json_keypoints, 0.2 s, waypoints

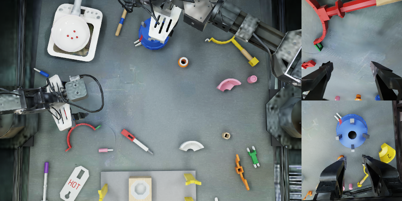R 258 -42 128, 1 1 -100, 93 -36 0, 34. L 40 215 61, 2 -46 -89, 93 33 -15, 61. Camera 0 7 849, 7 0 -100, 0 -100 0
{"right": {"points": [257.6, -43.2, 248.4, 233.4, -32.3, 128.3, 283.3, -51.7, 128.5]}, "left": {"points": [37.7, 269.8, 168.1, 77.5, 228.0, 55.4, 2.3, 201.4, 67.6]}}

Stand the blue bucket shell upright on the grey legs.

{"right": {"points": [256.8, -42.0, 234.7, 232.1, -31.5, 114.8, 280.6, -50.9, 114.5]}, "left": {"points": [37.7, 269.8, 168.1, 77.5, 227.9, 55.4, 2.3, 201.4, 67.6]}}
